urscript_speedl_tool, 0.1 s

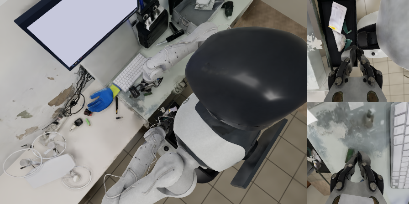R -60 955 288, -23 95 -22, -57 5 82, 0. L 95 1006 77, 37 83 41, 65 7 -75, 2. Camera 983, 0 98 22, 100 0 0

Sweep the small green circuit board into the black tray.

speedl(in_tool([-0.006, -0.044, 0.009, 0.00, 0.00, 0.00]), a=5) # right
rq_move(255) # right
speedl(in_tool([0.000, 0.000, 0.000, 0.00, 0.00, 0.00]), a=5) # left
rq_move(255) # left
